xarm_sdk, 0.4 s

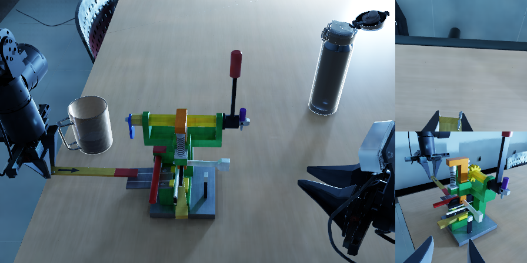R 319 -177 196, 52 85 -12, 85 -52 -5, 27. L 434 244 75, -2 -13 -99, 100 0 -2, 16. Camera -58 -41 600, 75 3 -65, 5 -100 0
right.set_servo_cartesian([318.7, -177.2, 195.9, -159.5, -82.5, 38.0])
right.set_gripper_position(272)
left.set_servo_cartesian([434.1, 243.7, 74.8, -178.8, 7.2, 90.3])
left.set_gripper_position(160)

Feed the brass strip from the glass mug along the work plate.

right.set_servo_cartesian([318.6, -177.1, 195.9, -159.7, -82.5, 38.3])
right.set_gripper_position(280)
left.set_servo_cartesian([435.7, 230.9, 69.1, -178.4, 7.2, 90.5])
left.set_gripper_position(0)
